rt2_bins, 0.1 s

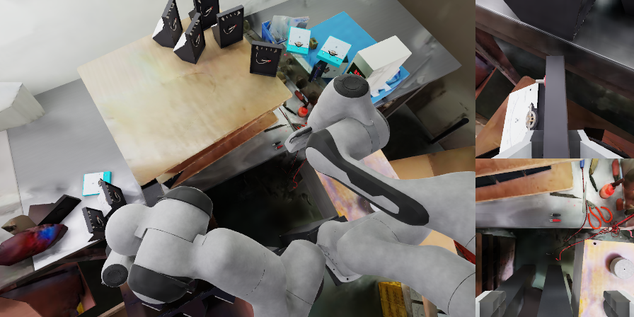R 327 -138 317, 0 -1 -100, 0 -100 1, 78. L 338 615 -14, 36 18 -92, 48 -88 1, 15. Camera 157 209 1014, 30 -15 -94, -45 -89 0

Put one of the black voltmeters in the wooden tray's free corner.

0 128 128 128 128 128 128 0 128 127 123 128 128 127 255
